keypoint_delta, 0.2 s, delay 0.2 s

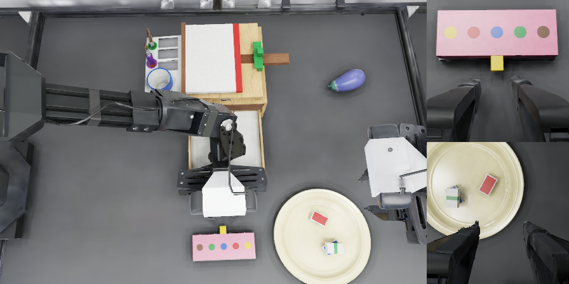R 224 513 82, -34 94 0, 0 0 100, 38. L 10 642 60, 3 79 -61, -100 1 -5, 27. Camera 679, -1 95 30, 100 1 0

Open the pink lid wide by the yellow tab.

R500500500500500504500500495 L501513485498499500498499500
